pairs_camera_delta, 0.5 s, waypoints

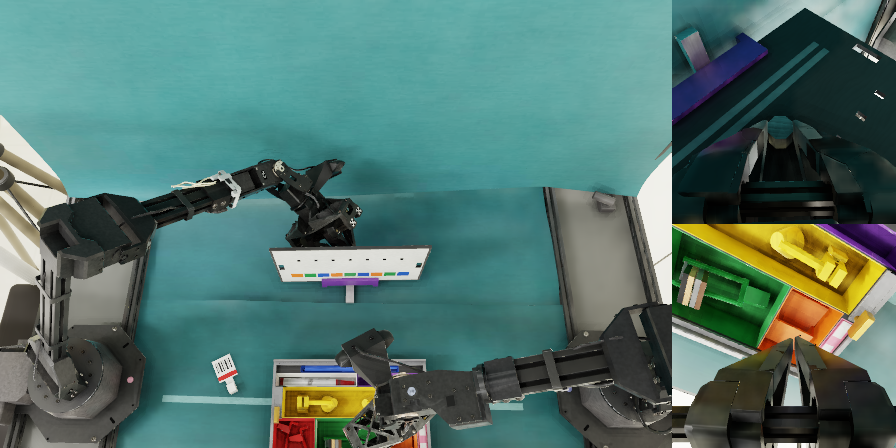R 91 319 864, 1 48 88, 89 -41 22, 0. L 24 58 991, 64 68 35, 68 -30 -67, 17. Camera 1031, -2 -42 -91

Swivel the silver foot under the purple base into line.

R: position x=-19 y=-32 z=+7 rotation rx=+3.9 ry=-11.2 rz=-19.5 | L: position x=-5 y=-4 z=+5 rotation rx=+0.1 ry=-1.1 rz=-0.3 grip=-17
